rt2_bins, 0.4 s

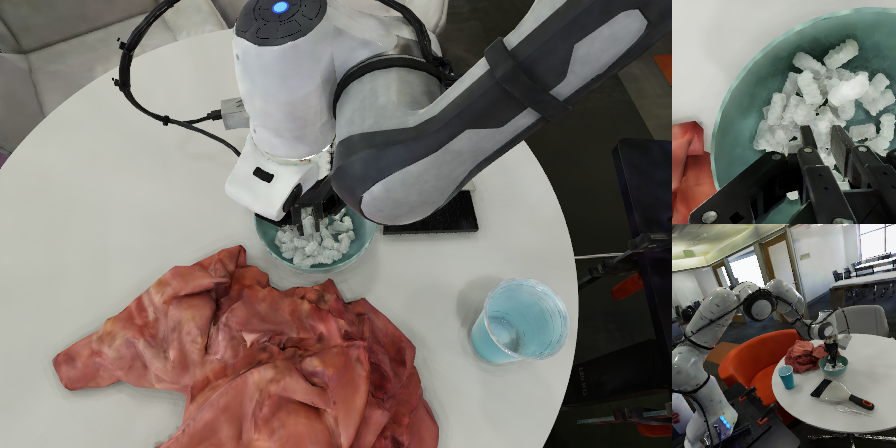R 658 -118 39, 0 0 -100, -96 -29 0, 19. Camera 599 162 606, 3 -45 -89, -100 -7 0

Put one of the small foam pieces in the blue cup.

0 128 128 128 128 128 128 200
